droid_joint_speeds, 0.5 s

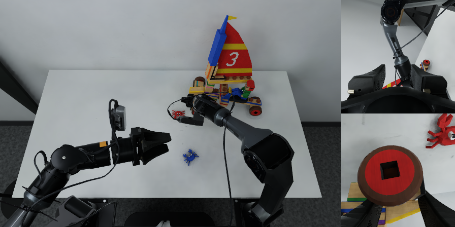R joints 32 113 -75 -33 33 -116, 434 -108 75, 53 -2 -85, 14 99 6, 47. L joints -28 51 -48 -79 48 -20, 156 26 371, 24 -95 -18, -25 12 -96, 44. Camera -4 14 884, 42 -1 -91, 1 -100 1

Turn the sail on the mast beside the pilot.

[0.05, 0.05, -0.08, 0.00, 0.05, 0.03, 0.67, 0.00, 0.00, 0.00, 0.00, 0.00, 0.00, 0.56]
